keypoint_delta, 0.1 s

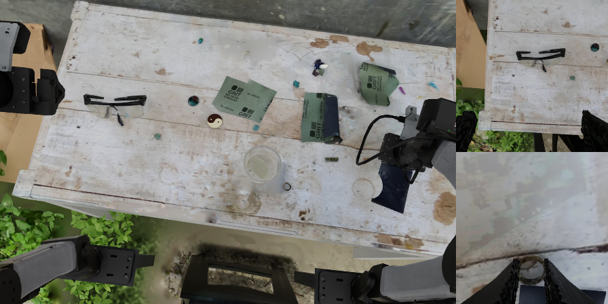R 416 792 247, 8 97 25, 95 0 -31, 24. L -321 503 267, 4 89 45, 100 0 -9, 94. Camera 806, 1 95 30, 100 -1 0

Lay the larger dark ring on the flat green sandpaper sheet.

R495461499501501493493501497 L500500500
